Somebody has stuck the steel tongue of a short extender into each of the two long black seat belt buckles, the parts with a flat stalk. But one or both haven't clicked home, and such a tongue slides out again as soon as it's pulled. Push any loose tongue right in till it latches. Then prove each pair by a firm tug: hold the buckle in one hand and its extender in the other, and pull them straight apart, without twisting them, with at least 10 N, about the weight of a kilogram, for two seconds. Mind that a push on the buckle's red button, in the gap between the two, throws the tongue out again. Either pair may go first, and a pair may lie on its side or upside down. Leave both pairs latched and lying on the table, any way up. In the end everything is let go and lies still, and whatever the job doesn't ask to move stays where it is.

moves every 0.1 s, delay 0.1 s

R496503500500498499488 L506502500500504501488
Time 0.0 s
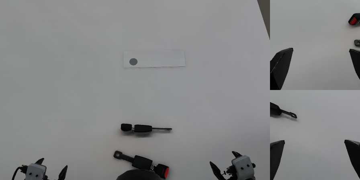C567 R570707276468556576593503537081e571704213 L430709272526556579596495472082e436709211

R493505499499496499488 L511505500500507501488
R492505499499496498494 L513505500499508502494
R492505499499495498500 L514505500499509502500
R491506499499495498500e499493489 L515506500499510503500e500493490
R490507498499494498500e500491487 L517507500499512503500e500492488
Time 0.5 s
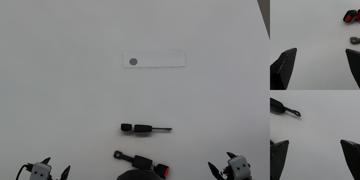C567 R567710276466558574591502541070e570704212 L435711272533557575592497462071e437709210

R486506499499493499500 L519506500500512502500
R491502501501495499500 L512502502501508501500
R491503500500495499500 L511504501500508502500
R491505499500495499500 L513506500499509502500e498491492
R489507499499494498500e500493492 L516507499499511503500e497490491
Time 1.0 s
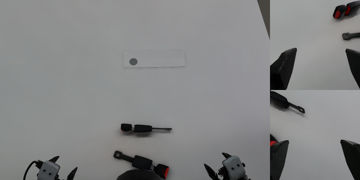C567 R564712275461559571588502547070e570703209 L441713272541558570587498450071e437708208

R489507498499494498500e501492491 L517506500500511502500
R490503499500494499500 L511503502501507502500
R491502500501495499500 L511504501500508502500
R490504500500495499500 L513505500499509503500
R489506499499494498500 L515506500499511503500e495491498
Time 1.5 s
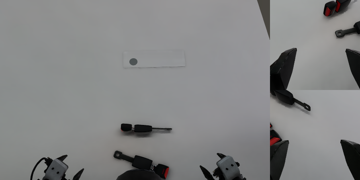C567 R560714274458561567585501553070e570701206 L446715272549559564579499439071e436706206

R489507498499494498500 L516507499500511503500e494490498
R493505499499496498500 L512504499500508502500
R493505499500496498500e502493496 L511504501500507501500
R492505499499495498500e503492496 L513505500500509502500
R488506499499493498500 L516506500500510502500
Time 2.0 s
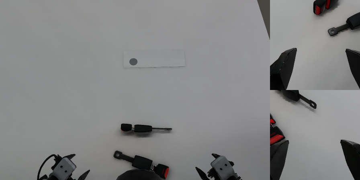C567 R557717274455563563581500558070e570700205 L452718272556561556571500429071e435703206

R488505500500494499500 L515506500500511503500
R492504499500496499500 L510504501500507503500
R493504499500496498500 L510505500500507503500
R492505499499495498500 L512505500500508503500e493492504
R490506498499494498500e504492498 L515506501500511503500e491490506
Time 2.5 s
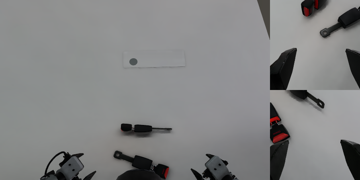C567 R553719273451564559577500564070e571699205 L458720272561563548561501421071e433703208

R489507498499494497500e505491498 L517506500500511502500
R491504499500495499500 L511504500500507501500
R490503500500495500500 L511504500500507501500
R490504499500495499500 L512505500500509502500
R489506498499494498500 L515507500500510503500
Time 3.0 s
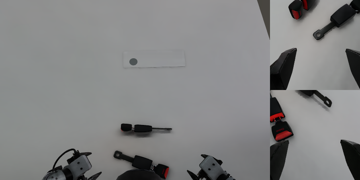C567 R550722273449566555573499569070e572697205 L463722272566565539549502413071e430700211

R489506498500493498500 L514508500500510503500
R493504499500495498500 L509505500500507502500e493492508
R493504500500496498500e506491501 L510505500500507502500e493491510
R492505499500495498500e507490502 L512505500500508502500
R488506498499494499500 L516506500500510501500
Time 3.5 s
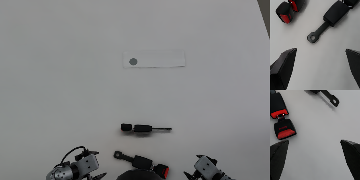C567 R547725272448569551568497574070e573696206 L468725272568568529538503407071e427698216

R488506499499494500500 L516507500500511502500
R492504499499496500500 L510505500500507502500
R492504498500496499500 L509506499499507502500
R492505499500495498500 L511506500500508502500
R489506499500494498500e507493507 L514507501500510503500
